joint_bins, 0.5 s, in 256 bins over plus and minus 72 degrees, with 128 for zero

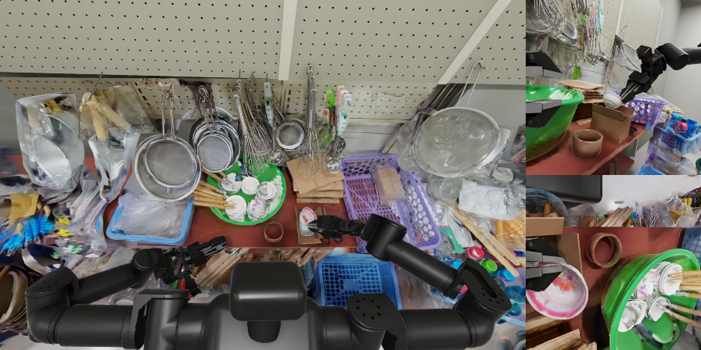R joints -58 -86 78 -134 -36 22 28, 352 -190 153, 26 61 -75, 96 -13 24, 6. L joints -14 92 -65 -128 -39 -13 38, 270 155 188, 48 -88 -3, -16 -5 -99, 27. Camera 7 10 1172, 49 0 -87, 2 -100 1

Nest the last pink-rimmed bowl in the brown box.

134 134 134 138 138 122 124 0 128 128 128 128 128 128 128 61
